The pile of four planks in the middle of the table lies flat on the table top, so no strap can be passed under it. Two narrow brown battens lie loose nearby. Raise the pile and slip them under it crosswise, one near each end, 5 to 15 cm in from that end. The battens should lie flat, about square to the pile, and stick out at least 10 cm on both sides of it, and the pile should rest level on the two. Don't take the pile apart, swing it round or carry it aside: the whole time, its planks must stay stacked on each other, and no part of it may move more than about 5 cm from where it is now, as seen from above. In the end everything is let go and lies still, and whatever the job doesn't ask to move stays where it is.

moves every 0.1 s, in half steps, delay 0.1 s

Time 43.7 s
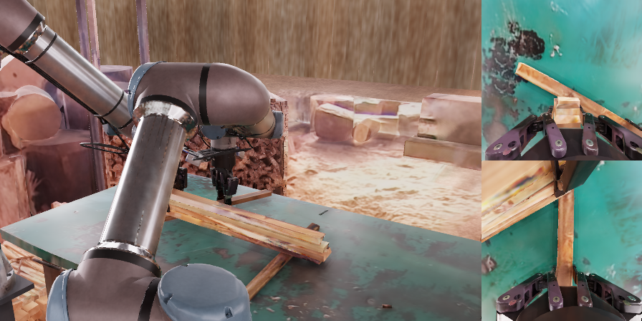C517 R486641585500600500450500587038 L451633556508600495551500586055

R493506507
R494506503
R497506500
R497506500
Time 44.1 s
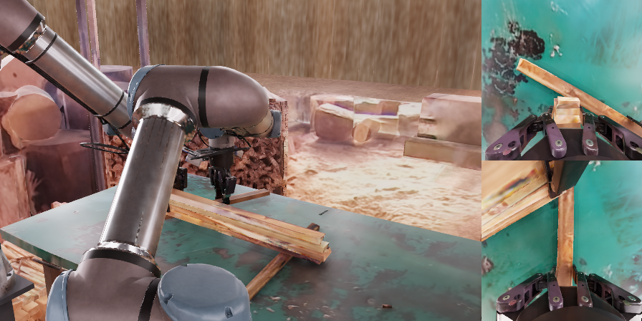C517 R485641587500600500451500587038 L451633556508600495551500586055

R499504499
hold
hold
hold
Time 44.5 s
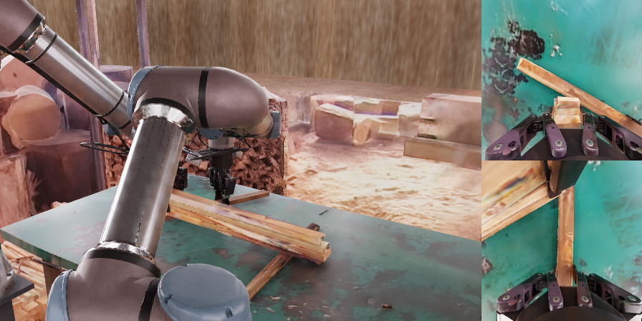C517 R484642586500600499450501587038 L451633556508600495551500586055

hold
R507500496500488500490
R512500492500478500490
R512500492500476500490
R517496492500472500490
R517494492503470500490
R517494492503470500490
